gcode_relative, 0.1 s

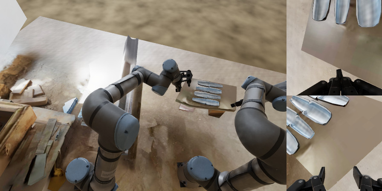R 374 -614 201, 18 47 -86, 44 -83 -35, 60. L 518 -281 198, 22 -40 -89, -96 8 -28, 0. Camera -151 9 1063, 57 -3 -82, -2 -100 3

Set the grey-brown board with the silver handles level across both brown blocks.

T1 G91 G1 X-0.3 Y-0.2 Z-0.7 A0.0 B0.0 C0.0 S59.6
T2 G91 G1 X0.3 Y0.5 Z-1.2 A0.0 B0.0 C0.0 S0.3
